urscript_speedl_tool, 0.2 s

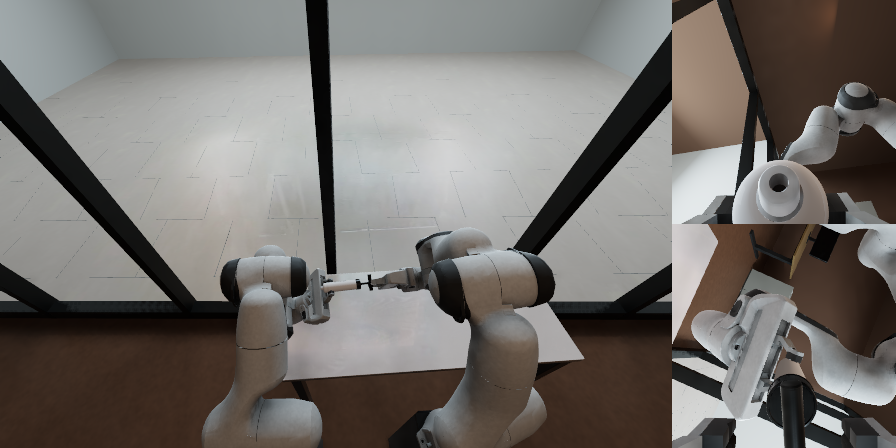R 116 866 522, -99 -1 -11, 5 -91 -40, 53. L -37 862 504, 65 -76 4, 13 6 -99, 34. Camera 1153, -1 72 69, 100 2 0

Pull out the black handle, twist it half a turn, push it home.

speedl(in_tool([-0.003, 0.003, -0.092, 0.02, 0.02, -0.01]), a=5) # right
rq_move(73) # right
speedl(in_tool([-0.011, 0.000, -0.007, -0.54, 0.06, 0.43]), a=5) # left
rq_move(166) # left
